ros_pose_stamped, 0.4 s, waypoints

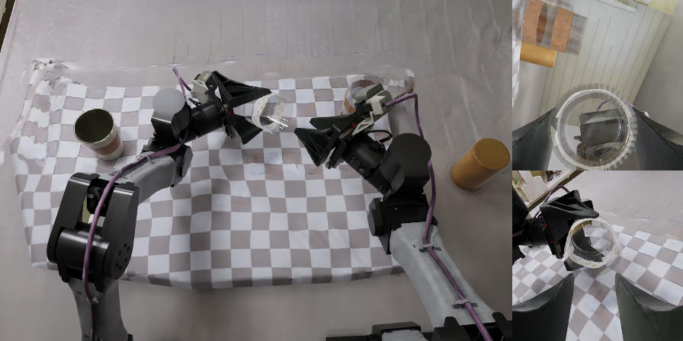R 381 -123 183, 77 64 -2, 61 -74 -30, 40. L 455 -49 141, 41 -91 -2, 30 12 95, 70. Camera 7 -23 855, 40 0 -92, -5 -100 -2
right_pose: {position: {x: 0.3815, y: -0.1234, z: 0.1834}, orientation: {x: -0.699, y: -0.137, z: -0.615, w: 0.337}}
right_gripper: {position: 0.0400}
left_pose: {position: {x: 0.4546, y: -0.0490, z: 0.1414}, orientation: {x: 0.663, y: 0.262, z: 0.033, w: 0.701}}
left_gripper: {position: 0.0698}

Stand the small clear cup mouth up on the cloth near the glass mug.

right_pose: {position: {x: 0.3849, y: -0.0889, z: 0.1876}, orientation: {x: -0.706, y: -0.125, z: -0.592, w: 0.369}}
right_gripper: {position: 0.0398}
left_pose: {position: {x: 0.4586, y: -0.0394, z: 0.1447}, orientation: {x: 0.651, y: 0.280, z: 0.010, w: 0.706}}
left_gripper: {position: 0.0291}
